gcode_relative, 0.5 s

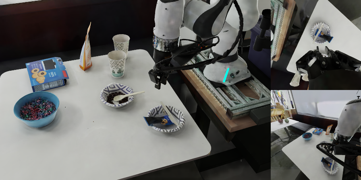R 372 159 177, 1 -3 -100, 86 51 0, 34. Camera 737 934 852, -25 -73 -64, -95 32 1

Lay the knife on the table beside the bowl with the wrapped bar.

G91 G1 X-25.6 Y8.1 Z-49.9 A0.7 B0.8 C-17.3 S33.4
